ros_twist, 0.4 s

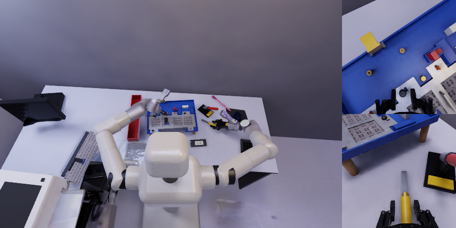R 466 -337 30, 41 71 -58, 86 -51 -1, 35. L 536 43 102, 36 -22 -90, -51 -86 1, 27. Camera -182 1 1288, 51 -1 -86, -3 -100 0

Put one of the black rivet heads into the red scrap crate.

right_twist: {linear: {x: 0.003, y: 0.003, z: 0.006}, angular: {x: 0.01, y: 0.00, z: 0.00}}
right_gripper: {position: 0.036}
left_twist: {linear: {x: -0.002, y: -0.001, z: -0.025}, angular: {x: 0.01, y: 0.00, z: 0.00}}
left_gripper: {position: 0.019}
